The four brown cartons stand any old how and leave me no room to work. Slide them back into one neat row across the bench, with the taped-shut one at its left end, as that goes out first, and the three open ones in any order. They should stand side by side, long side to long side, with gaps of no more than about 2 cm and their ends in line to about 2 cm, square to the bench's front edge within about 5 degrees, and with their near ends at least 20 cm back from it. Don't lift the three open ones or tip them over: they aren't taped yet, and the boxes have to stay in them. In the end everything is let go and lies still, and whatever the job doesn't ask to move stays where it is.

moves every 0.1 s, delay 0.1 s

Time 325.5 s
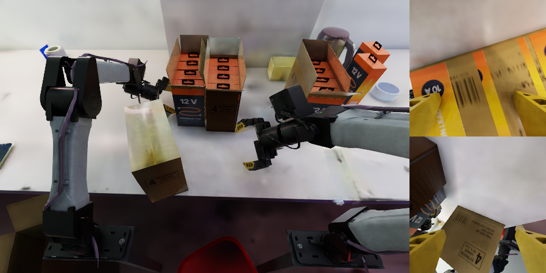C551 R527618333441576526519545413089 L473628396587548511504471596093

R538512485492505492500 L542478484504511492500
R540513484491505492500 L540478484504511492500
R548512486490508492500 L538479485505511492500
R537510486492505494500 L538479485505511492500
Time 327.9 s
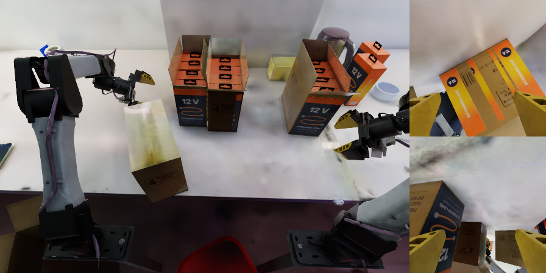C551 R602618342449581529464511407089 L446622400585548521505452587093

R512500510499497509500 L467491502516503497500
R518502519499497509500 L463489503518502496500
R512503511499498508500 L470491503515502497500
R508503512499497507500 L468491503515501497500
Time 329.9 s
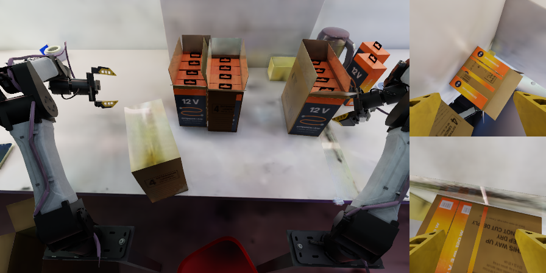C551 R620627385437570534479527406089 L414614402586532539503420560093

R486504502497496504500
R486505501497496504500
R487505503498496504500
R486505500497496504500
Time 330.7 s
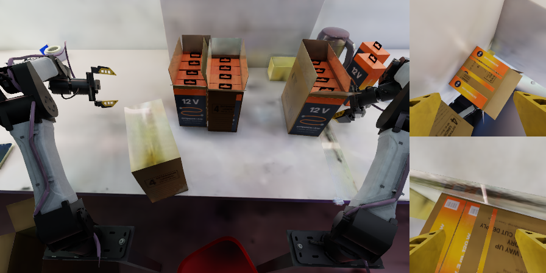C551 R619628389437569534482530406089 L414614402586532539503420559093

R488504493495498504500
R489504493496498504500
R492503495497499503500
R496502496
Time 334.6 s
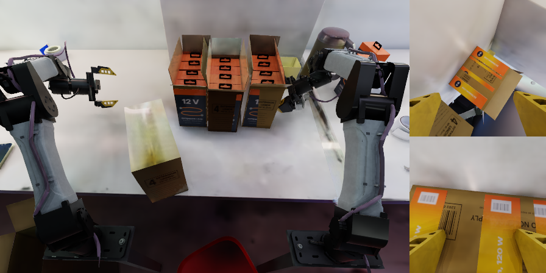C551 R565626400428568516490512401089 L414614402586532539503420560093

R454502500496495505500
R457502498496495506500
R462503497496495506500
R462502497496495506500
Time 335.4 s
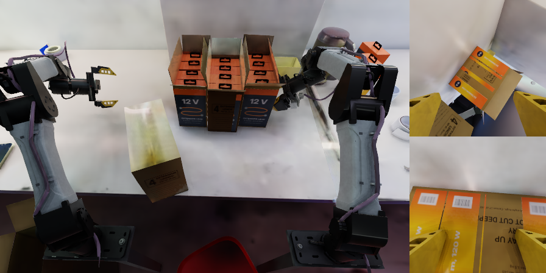C551 R562626401428568513491510401089 L414614402586532539503420560093

R527505501498501497500
R525505501499501497500
R519501485501499493500
R508497470502495488500
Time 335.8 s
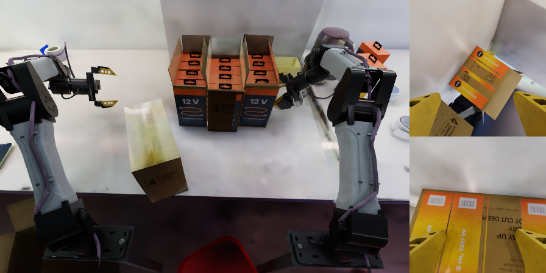C551 R566626402428568513491510401089 L414614402586532539503420560093

R501489464505492485500
R501472471515490482500
R504469474520490481500
R508476472519491481500
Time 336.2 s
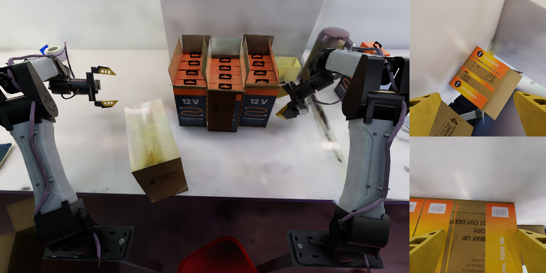C551 R566626387434575507497507400089 L414614402586532539503420560093

R511485470518491481500
R513492470519490480500
R512495475517491482500
R512495476519490480495
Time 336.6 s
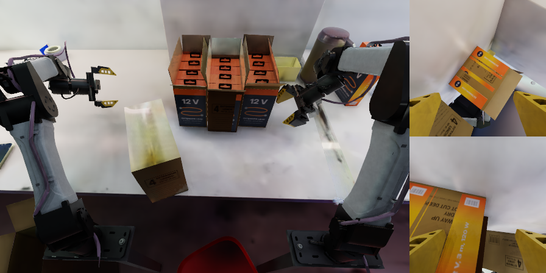C551 R567621373444582511507518402089 L414614402586532539503420560093

R511496476522489478495
R510501473523488476493
R509502478524488476500
R508504488524487475494
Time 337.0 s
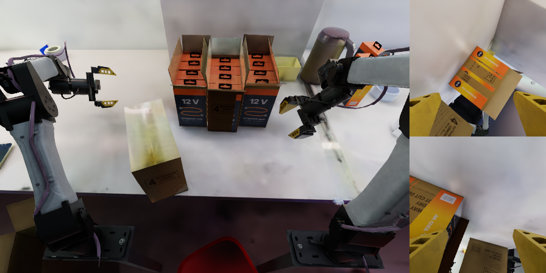C551 R567622359456588517522529407082 L414614402586532539503420560093

R507506494524487475500
R504506500524487475494
R502506503524487475500
R499504508524487475495
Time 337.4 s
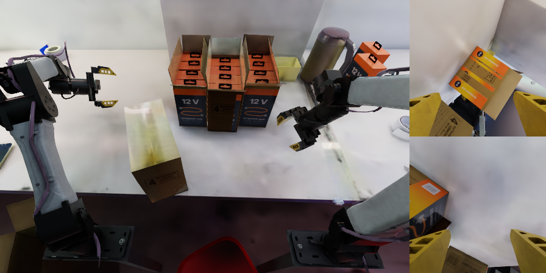C551 R566627350469592526541537417075 L414614402586532539503420560093

R497503511524487475500
R494500515524488475495
R492499517524488476500
R489496520525489477494
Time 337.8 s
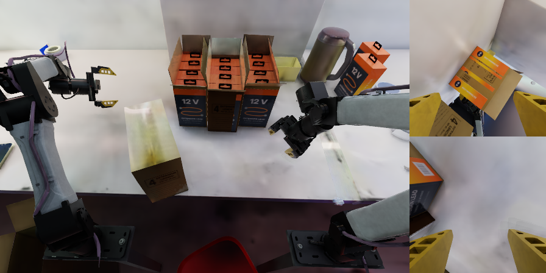C551 R561632347482592535562538432069 L414614402586532539503420560093

R486494521526489478500
R482491522527489478494
R479488523528490479500
R475485524528490480495
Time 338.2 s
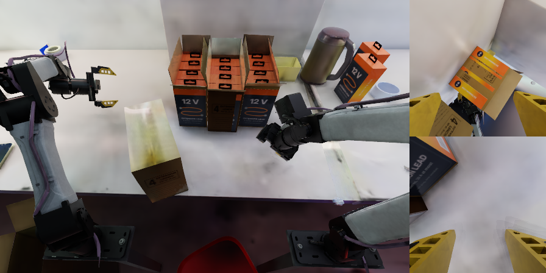C551 R553635347492588547580534451062 L414614402586532539503420560093

R473486524528491481500
R470487522527492481500
R468487521527492482500
R466484521528493483500
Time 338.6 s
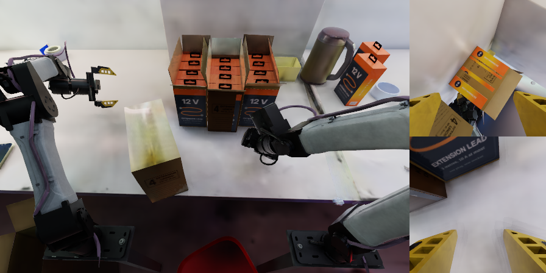C551 R541635348496578562592527472058 L414614402586532539503420560093

R465482522529494484500
R475480522524498489500
R474477525524499491500
R473473528524500492500
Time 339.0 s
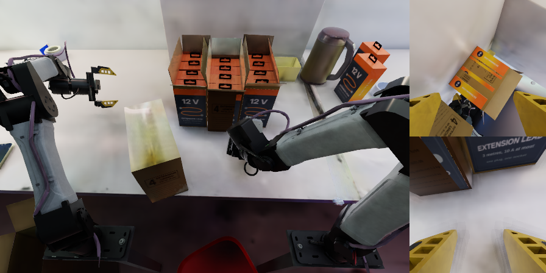C551 R530637349498569573598514489058 L414614402586532539503420560093

R469474528524500492500
R476477522519501495500
R483478523517502496500
R488479523516504497500
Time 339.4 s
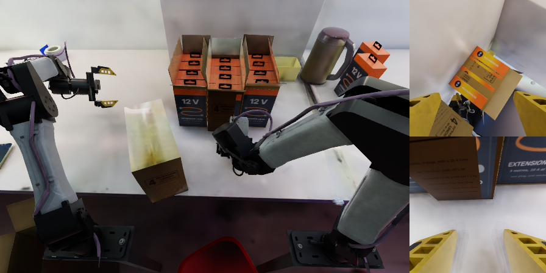C551 R522635353499559581600507496058 L414614402586532539503420560093

R487481522515503497500
R487483519514503497500
R488482518513503498500
R489483517512503499500
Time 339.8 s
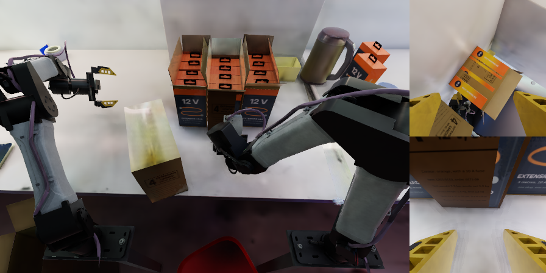C551 R519635356501554584600502498058 L414614402586532539503420560093

R490483516512503499500
R490484515512504499500
R491484514511504500500
R493484513510504501500
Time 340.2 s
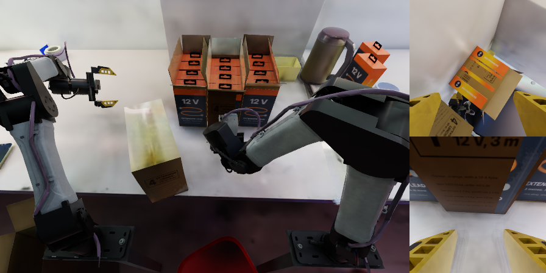C551 R517635358502551586600498499058 L414614402586532539503420560093

R496484511509504502500
R497484510509505502500
R497485510508505502500
R497486510508505502500
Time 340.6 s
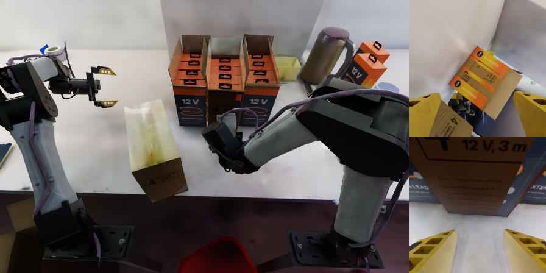C551 R516634359502549587600497499058 L414614402586532539503420560093

R498487508507504502500
R500492505505503502500
R501496502503501501500
hold
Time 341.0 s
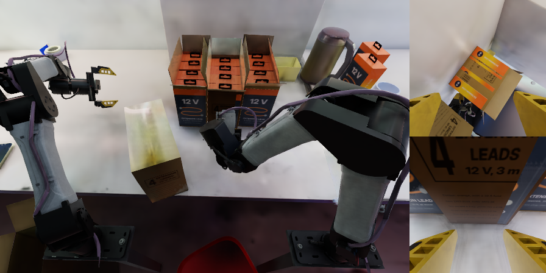C551 R515631361504543590600499496058 L414614402586532539503420560093

hold
R501502498
R501503498
R501503498
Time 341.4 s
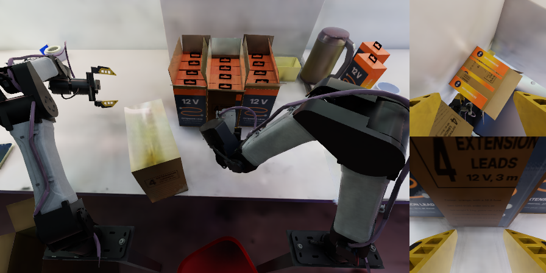C551 R515630362504542591600500495058 L414614402586532539503420560093

R501503498
R501503498
R501503498
R501503498
R501503498
R501503499
R500502499
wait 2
R501501506
R503501513499501500500
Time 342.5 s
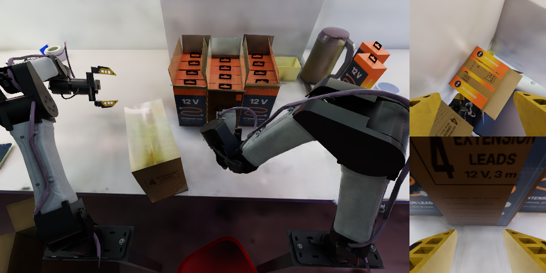C551 R515631362504542590600499496058 L414614402586532539503420560093

R504501518
R503499521
R501493521502501502500
R499489519504501503500
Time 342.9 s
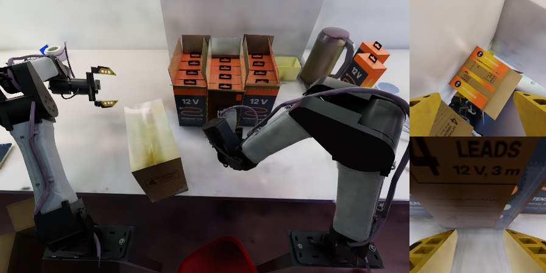C551 R517633364506544589600497495058 L414614402586532539503420560093

R498486519505502504500
R498484520507503505500
R498484523510502506500
R498486526512501506500
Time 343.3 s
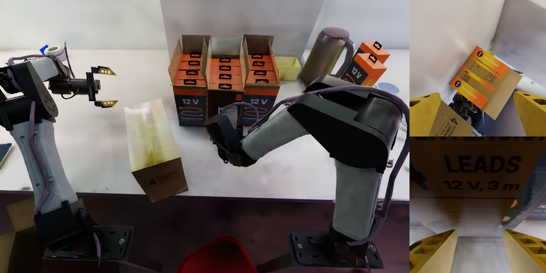C551 R518632367507543590600497494058 L414614402586532539503420560093

R499487530514501506500
R500485533515501506500
R501483529513502506500
R501480524511502507500
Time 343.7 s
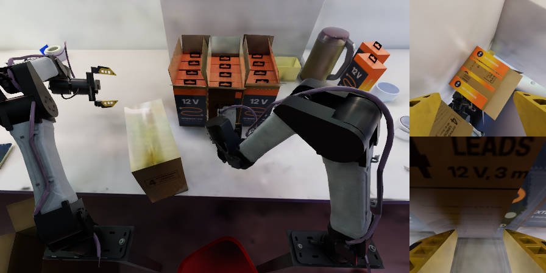C551 R518634371506537593600497495058 L414614402586532539503420560093

R497483508507500506500
R494487495505499505500
R494485484505499505500
R495482475504500504500
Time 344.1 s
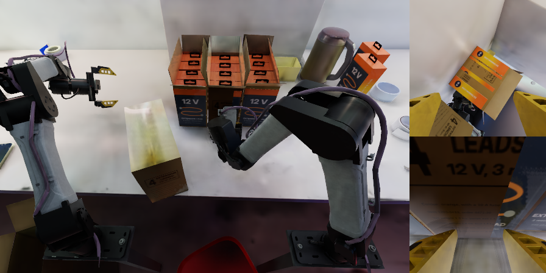C551 R518635371505535594600497496058 L414614402586532539503420560093

R491479467503498504500
R489475465503497505500
R490479465501496504500
R493485463499495502500
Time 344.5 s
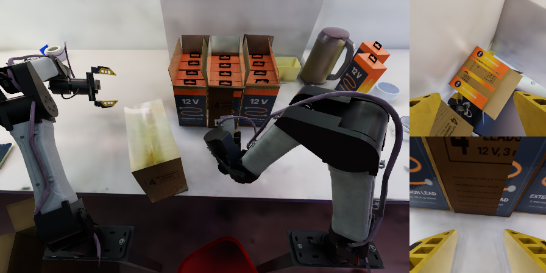C551 R514633359498536593600496503058 L414614402586532539503420560093

R494488462498495501500
R495489460498495500500
R497489473
R498491473499498500500
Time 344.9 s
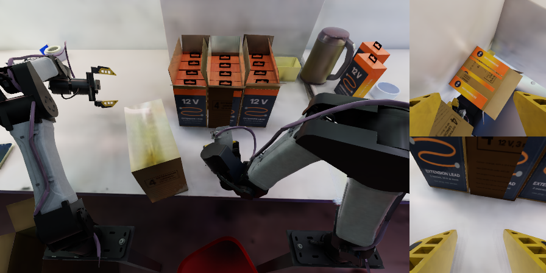C551 R510633345490540591599494514058 L414614402586532539503420560093

R499492470499497500500
R498492461498495499500
R498491471499497500500
R498491473500498500500
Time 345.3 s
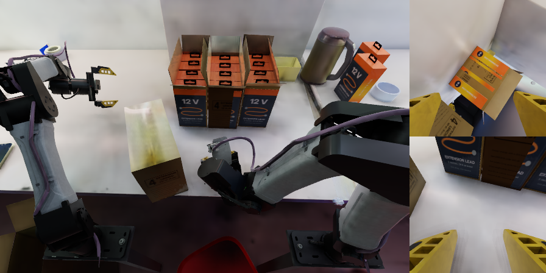C551 R508633334483544588597491523058 L414614402586532539503420560093

R499493471500498499500
R498494463499496498500
R499492472
R497492474500499500500
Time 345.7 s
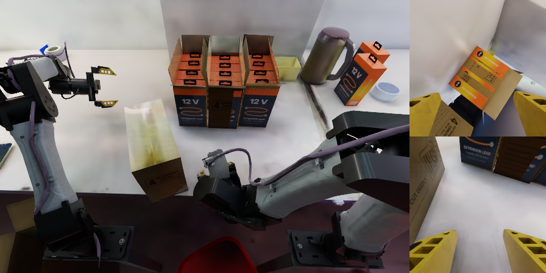C551 R505634322477547585594488532058 L414614402586532539503420560093

R494493474501499500500
R488493467501498501500
R487489476501499503500
R481488482502502505500
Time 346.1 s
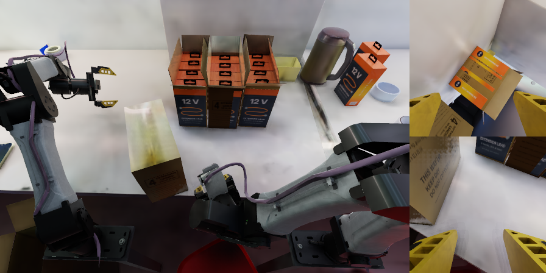C551 R502635311472550582590485540058 L414614402586532539503420560093

R477490484502504505500
R469491480502504505500
R477493483502503504500
R477493488502505506500
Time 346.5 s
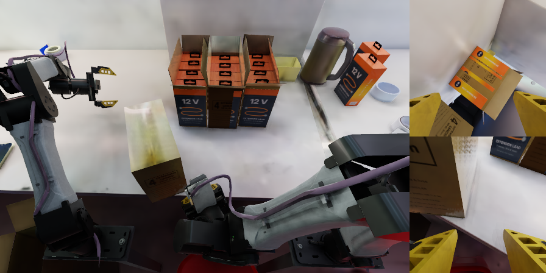C551 R493634303468549581590489543058 L414614402586532539503420560093

R477493493503507506500
R470492492503507508500
R471490492503506508500
R478489496503507508500
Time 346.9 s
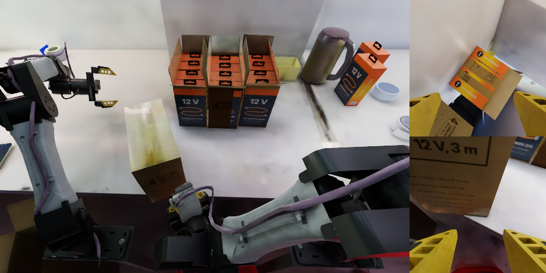C551 R484634298467548581591493541058 L414614402586532539503420560093

R483490500504507507500
R486490502504507506500
R488490503504506505500
R490490502504505505500
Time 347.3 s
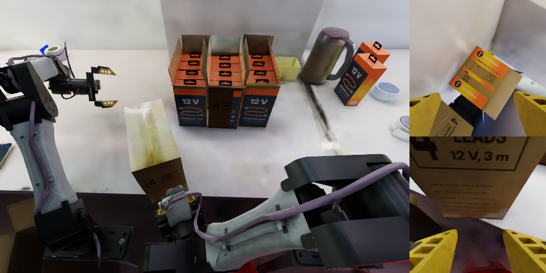C551 R478634297468546582592497538058 L414614402586532539503420560093

R490489502504505505500
R491490502504505504500
R490490502503505504500
R491490502503504504500
